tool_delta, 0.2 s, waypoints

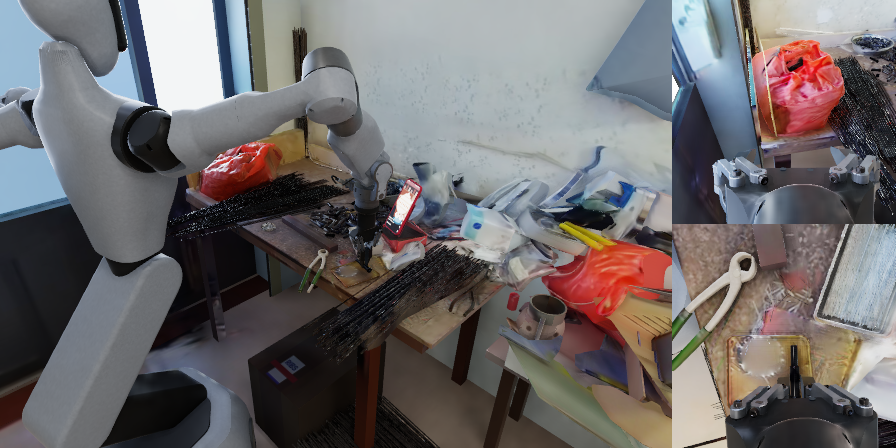R 82 671 1017, -1 100 0, 86 1 51, 13. L -722 461 1421, 67 58 45, 56 -1 -83, 90. Camera 681, 0 47 88, 100 0 0

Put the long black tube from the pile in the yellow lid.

R501501507500500500513
